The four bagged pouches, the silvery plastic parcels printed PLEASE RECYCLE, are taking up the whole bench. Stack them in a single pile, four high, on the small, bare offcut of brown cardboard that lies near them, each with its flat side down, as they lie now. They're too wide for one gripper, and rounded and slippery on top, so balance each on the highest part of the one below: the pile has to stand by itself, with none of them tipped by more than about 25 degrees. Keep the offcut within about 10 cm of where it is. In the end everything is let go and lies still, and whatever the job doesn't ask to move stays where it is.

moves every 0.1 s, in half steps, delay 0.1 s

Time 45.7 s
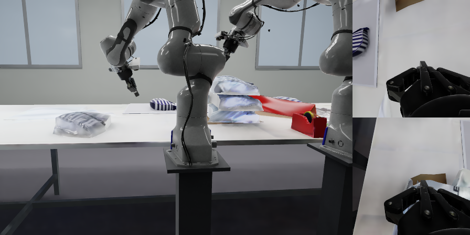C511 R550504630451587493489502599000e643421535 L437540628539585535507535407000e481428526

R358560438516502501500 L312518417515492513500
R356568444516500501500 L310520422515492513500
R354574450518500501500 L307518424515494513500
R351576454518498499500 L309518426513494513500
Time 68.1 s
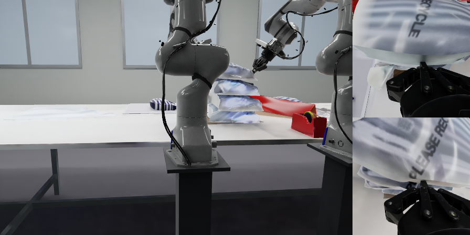C511 R608510658438577513483470594000e659420537 L546510652557582509517500401000e507425529

R544476508 L453474488
R554466508 L445460486
R567440509502502496536 L433430483498502502535
R580420508502502494536 L423408482498502502535
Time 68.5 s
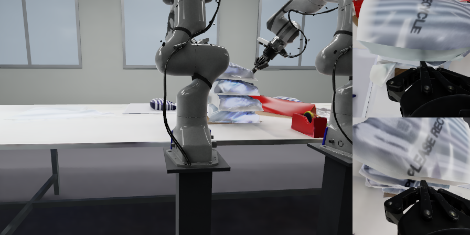C511 R611507659437577513482470594000e659420537 L543509652557581510517500401000e506425529

R584398501501502492540 L420388475498502504540
R585388491501504490540 L420380469498502506540
R570400482499504490540 L437394465498500506540
R556416474499506490540 L451410462495500508540
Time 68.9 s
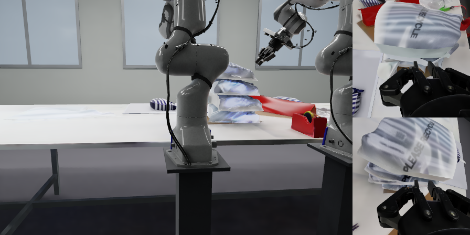C511 R619492660435575513481468593035e661419534 L535493651559580511516501401037e504422525

R542450479497508490540 L463446467493498507540
R535480485497508488539 L470474474493498507536
R533500491497508488530 L470492479491496507527
R533508493497508490521 L469502483491496507517
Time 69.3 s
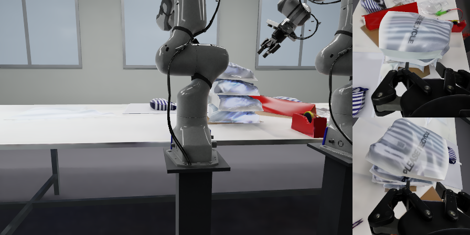C511 R621482658435575513481467592072e661417530 L533484648560580511515503401076e504420521

R533510495497508490512 L469502483491496507507
R533508495497508490500 L469502483491496507500
R527506494497508492500 L471500486493498507500
R519502493498506494500 L481498490495498508500
